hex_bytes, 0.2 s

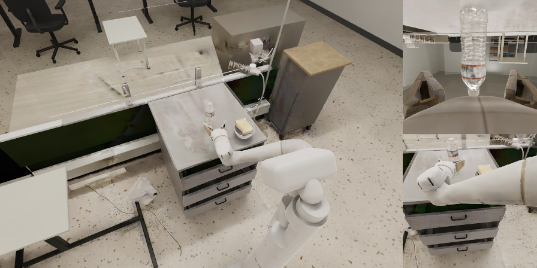R 80 1015 953, -21 13 97, -98 0 -21, 119. Camera 1138, 0 76 65, 100 0 0

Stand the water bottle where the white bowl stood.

7F97FD7FD8008008004AF
